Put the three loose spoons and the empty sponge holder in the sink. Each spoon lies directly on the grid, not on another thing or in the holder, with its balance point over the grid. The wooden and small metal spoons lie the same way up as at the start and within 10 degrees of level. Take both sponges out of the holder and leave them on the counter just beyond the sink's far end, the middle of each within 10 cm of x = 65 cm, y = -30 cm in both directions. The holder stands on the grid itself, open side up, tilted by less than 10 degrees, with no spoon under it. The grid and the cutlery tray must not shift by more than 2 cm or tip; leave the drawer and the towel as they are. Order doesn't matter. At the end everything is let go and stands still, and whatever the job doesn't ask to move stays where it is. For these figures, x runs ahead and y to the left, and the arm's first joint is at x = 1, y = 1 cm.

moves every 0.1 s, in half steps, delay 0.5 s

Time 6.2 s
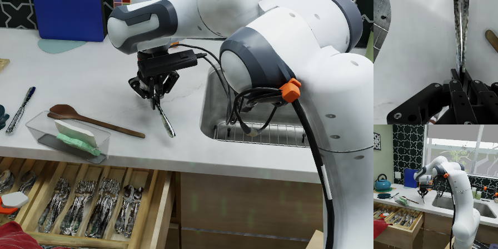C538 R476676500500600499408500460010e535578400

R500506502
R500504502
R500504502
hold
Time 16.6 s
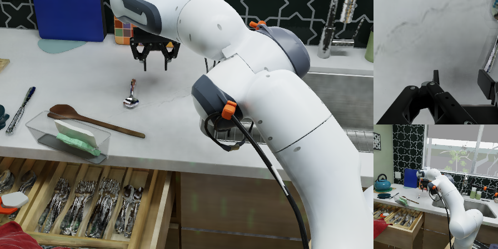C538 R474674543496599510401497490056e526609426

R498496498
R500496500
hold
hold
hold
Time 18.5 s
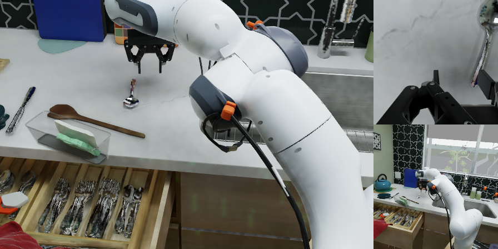C538 R466674538494599509401495490056e524608424

R511496495496508499500
R508496497496508499500
R506496497496508497500
R506498497496506497500
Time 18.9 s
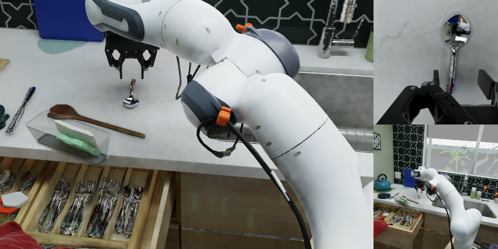C538 R457674531494599508400494493056e521608421

hold
hold
R497498504
R497500506
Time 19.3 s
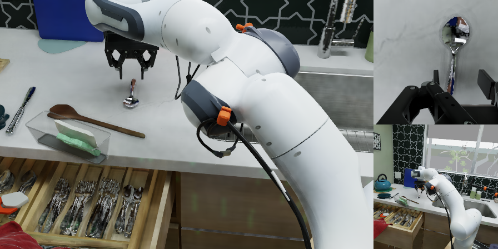C538 R458674531494600507400495495056e521608421

R497502506
R497506506
R499508506
R499508506
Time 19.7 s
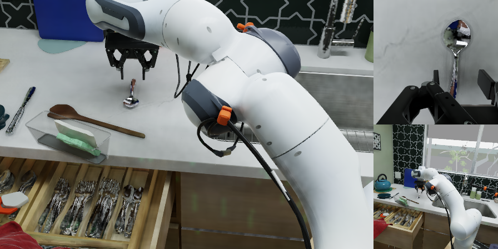C538 R459673530495600506400495497056e521608421

R499506504
hold
hold
hold
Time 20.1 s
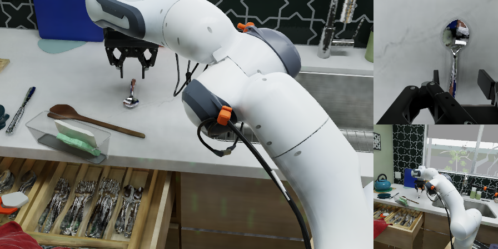C538 R458673530495600506400495497056e521608421

hold
hold
hold
hold
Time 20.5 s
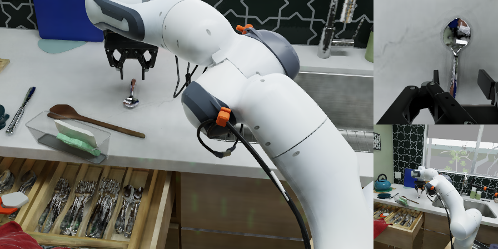C538 R458674531495600506400495497056e521609422

R500504502502500500493
R497510504502500498493
R495512505502498498495
R493516507502498498494
R491518511503498496494
R491518511504498497495
R492518513504498497494
R494518511504498497494
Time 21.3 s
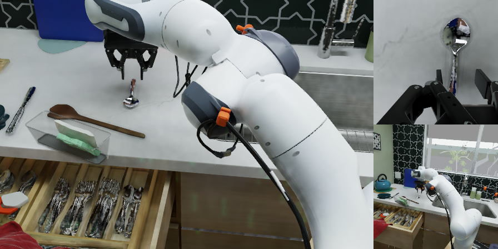C538 R458674531495600506400495497049e521610422

R494516513504498497495
R494516513
R494518515
R494518513
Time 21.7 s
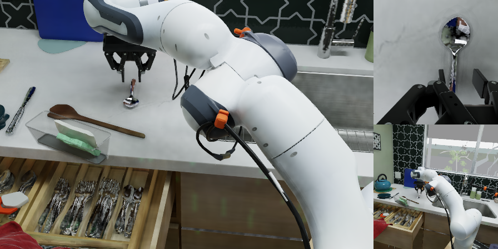C538 R457677531496600506400497496042e520611423

R494518513
R494518513
R492516511
R492518511
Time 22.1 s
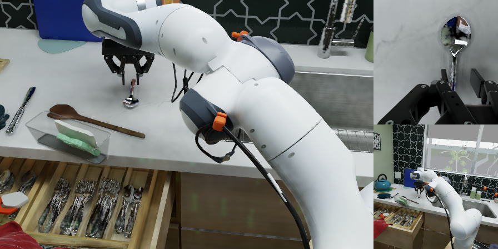C538 R457679532497600507400498496037e520614424

R492520511
R492518511
R492520511
R492520511
